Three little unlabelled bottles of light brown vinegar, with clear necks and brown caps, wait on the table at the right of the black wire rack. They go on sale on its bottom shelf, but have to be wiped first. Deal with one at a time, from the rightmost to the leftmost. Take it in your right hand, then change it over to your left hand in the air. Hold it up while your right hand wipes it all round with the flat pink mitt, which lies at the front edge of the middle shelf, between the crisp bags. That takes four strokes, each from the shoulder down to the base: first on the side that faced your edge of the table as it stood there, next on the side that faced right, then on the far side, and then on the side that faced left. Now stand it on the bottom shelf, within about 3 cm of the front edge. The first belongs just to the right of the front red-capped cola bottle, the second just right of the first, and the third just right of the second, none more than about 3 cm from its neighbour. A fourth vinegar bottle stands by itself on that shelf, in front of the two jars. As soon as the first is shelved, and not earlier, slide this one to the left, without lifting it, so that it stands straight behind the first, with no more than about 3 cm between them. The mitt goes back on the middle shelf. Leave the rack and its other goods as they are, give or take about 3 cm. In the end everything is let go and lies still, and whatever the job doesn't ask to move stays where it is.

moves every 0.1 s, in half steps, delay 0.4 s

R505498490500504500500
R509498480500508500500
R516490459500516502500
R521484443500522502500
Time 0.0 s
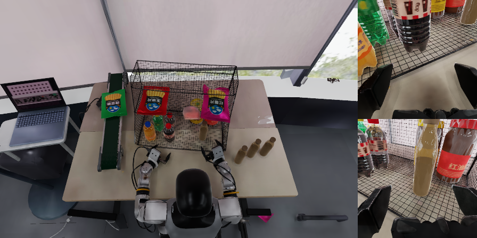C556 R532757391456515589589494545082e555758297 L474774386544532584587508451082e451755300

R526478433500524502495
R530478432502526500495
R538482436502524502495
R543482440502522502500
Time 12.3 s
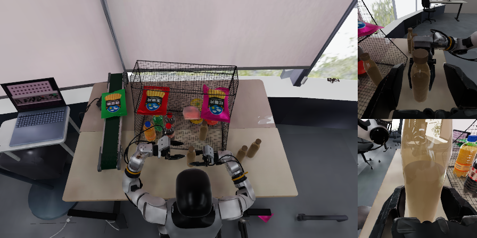C556 R501742359402521495497506600043e569745315 L502716354596526514515500401052e439732322

R496482502506498504490 L496494506
R496482504506498504490 L498494504
R496482504506498504490 L498496502
R496484504506500504490
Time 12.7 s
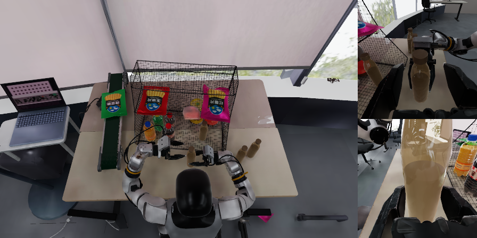C556 R501743359402520495496507600043e569745315 L502716355596526514515499401052e439732322

R496484504506500504490
R498484504506500504490
R498488502504500504490 L504504502
R498494500502500502490 L508510502
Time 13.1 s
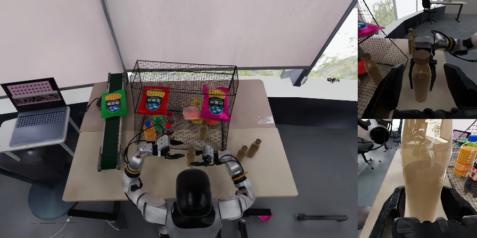C556 R501743359402521495497507600043e569745315 L502716355596525515515499401052e440732323

R498492502 L526516505
R498490502 L542522506
R498486502 L550520507
R498486502 L552516505
R498486502504498504490 L540512504
R496486502504498504490 L530510502
R498486504504500504490 L514506501
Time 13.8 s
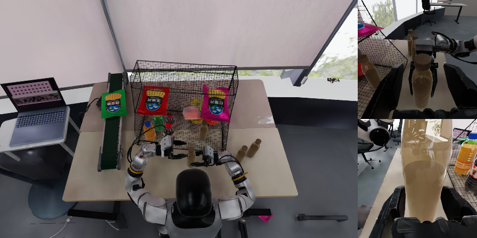C556 R501743359402521495497507600043e569745315 L508718356596524514515498401052e442734324

R498486504504500504490 L508502500
R498484504506500504490 L504502500502502502460
R498486504504500504490 L504502498502502502460
R498486504504500504490 L502502500502502500462
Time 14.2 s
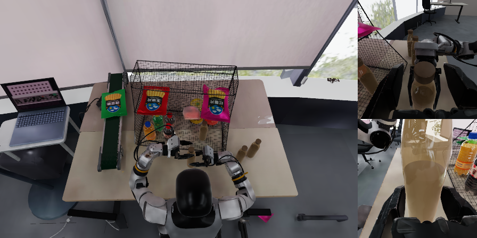C556 R501743359402521495497508600043e569745315 L513719356596525514515498401052e446735326

R498486504504500504490 L502500500502500500475
R498484504504500504490 L502500500500500500475
R498484504504500504490 L502500500500500500475
R498486502504498504518
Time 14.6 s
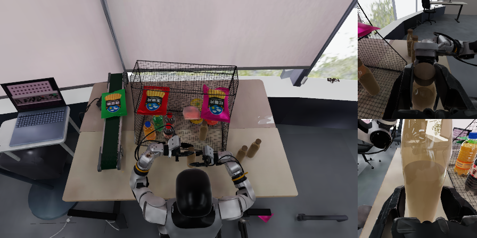C556 R501743359402521495497508600043e569745315 L513719356596525514515499401026e446735326

R498486502504498504518
R498486504504500504515
R498492502 L502496500
R498492502 L502496500
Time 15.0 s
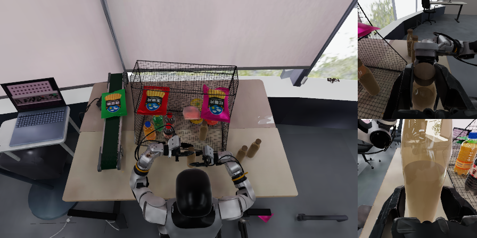C556 R501743359402521495497507600044e569745315 L513719356596525514515499401026e446735326

R498492500 L502496498
R498494500 L502496498
R510494501 L492496498
R522494501 L484496497
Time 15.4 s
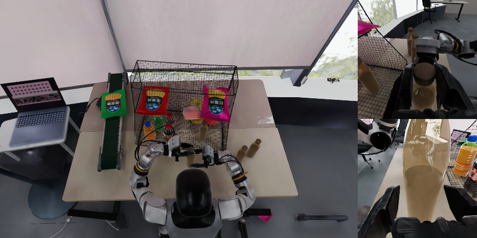C556 R501742359402521495496505600059e569745315 L513720357595526515516498401026e446735326

R529488514514506503500 L460496498
R528482528528514504500 L444492499
R520480535540518502500 L432492504504490498490
R516480539542522498500 L429488508504480498490
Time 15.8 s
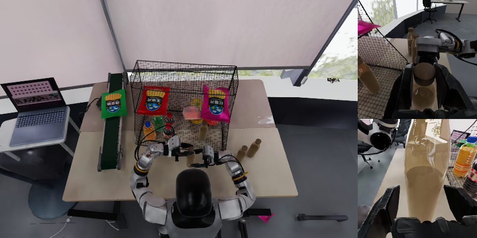C556 R503742359402521495496505600059e570745315 L512721356595527514516498401026e445735325

R510478541544522497500 L431486510504470498490
R508478539544522497500 L438484506504466496490
R506478538544522495494 L442484507504460498490
R506478536543522492494 L445486509504458498490
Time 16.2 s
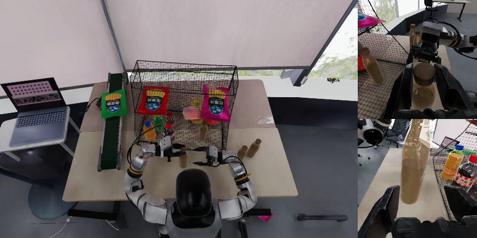C556 R506738364402519507505486599059e570745313 L501721358594527520522498402026e439734320

R508480537541524490495 L447486509504458500490
R508478537541524488500 L449488511504458500490
R508478537541522486500 L449490511502458500490
R508480537541522484500 L451492509502458500490
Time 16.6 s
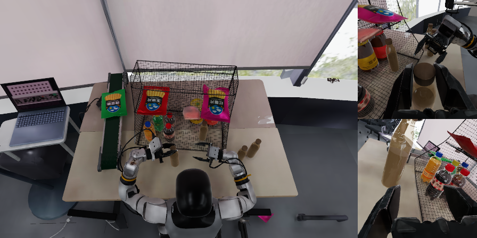C556 R508735370405519524516461591054e570746313 L491720360587526541543498410026e436736314

R506478536541522482500 L451494509502458500490
R506480534539524480500 L451496509500460500490e493502486
R506480534539522478495 L461496508500468500490e487496481
R508480535537522478495 L474496505500478500490
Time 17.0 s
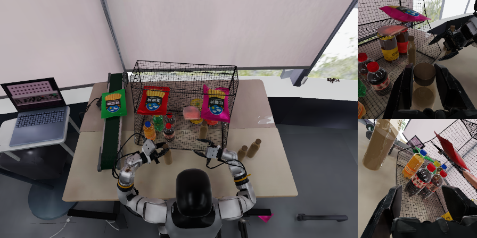C556 R509731377411519541523440576052e570746313 L482718363574526563565499424026e435737311

R508480535535522476495 L490492501502492498490
R508480533535524476500 L494496502
R510480535534524474500
R510480537534524472500 Le482488473
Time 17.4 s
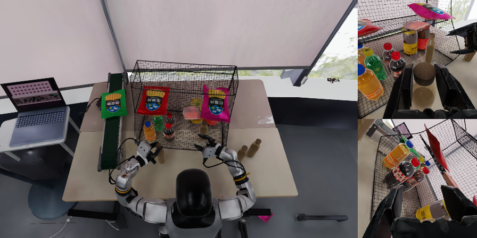C556 R511727382420518557523421557048e570745315 L475718365559526576579499439026e435738310

R510480537532524470500 Le478486467
R510480537530524470500 L502496500
R510482541528528470495 L506490500504502496490
R509482545526530469495 L502494502
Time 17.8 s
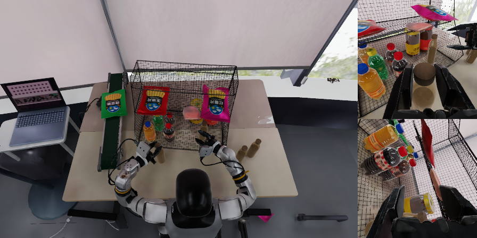C556 R512724387430516570516408537046e570743318 L474718365557527577580500440026e434737309

R503488546519530477500 Le487488481
R500496542511526487500 Le485488479
R500504538504522492500 L500496502
R502502532502520494500 L502494502
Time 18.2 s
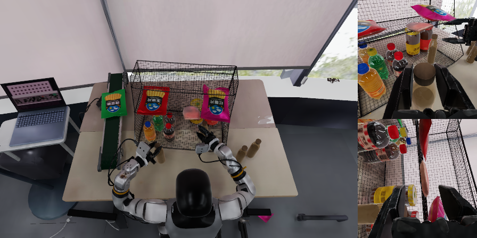C556 R513721394444516581501402520041e569741322 L474718365558527577580500440026e432736305

R503500526504516494500 L498496502
R505498518502512496500
R503498516502510498500
R499496518502510500500 L498498502
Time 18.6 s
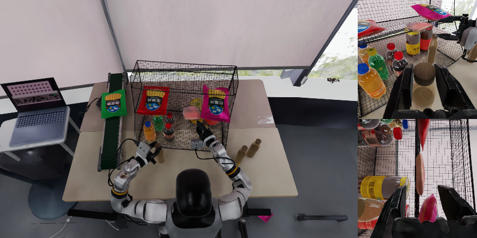C556 R512721399455515588497401515041e565740326 L475718366558526577580500440026e431735304

R497498520502512500500
R501498520502512500500 Le495494490
R503496514502508500500 Le495494490
R503494510502506498500
